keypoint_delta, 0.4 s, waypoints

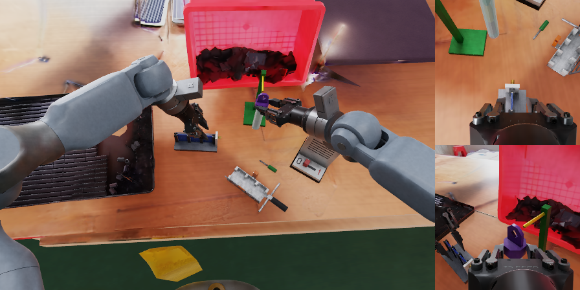R 136 720 472, -56 56 61, 77 9 63, 37. L -26 812 426, 40 92 1, -1 2 -100, 35. Camera 901, 1 90 43, 100 -1 0

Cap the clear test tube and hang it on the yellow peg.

R500500500529503523472497477 L501500512484505488488507497
